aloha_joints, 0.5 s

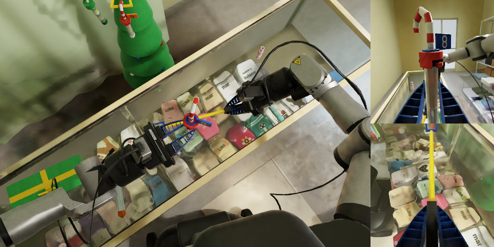R joints -52 -56 52 -55 54 -72 -11, 424 -194 13, -1 74 -67, 100 1 0, 16. L joints -62 74 -86 -121 -121 39 -94, 337 -19 266, 25 -95 18, -97 -26 0, 22. Camera 186 31 910, 25 -6 -97, -25 -97 0
[-1.074, 1.285, -1.505, -2.103, -2.114, 0.672, -1.637, 0.21, -0.914, -0.985, 0.910, -0.959, 0.934, -1.255, -0.189, 0.16]

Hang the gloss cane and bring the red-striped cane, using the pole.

[-1.074, 1.285, -1.505, -2.103, -2.114, 0.672, -1.637, 0.00, -0.856, -1.293, 0.854, -1.440, 0.876, -1.096, 0.122, 0.00]
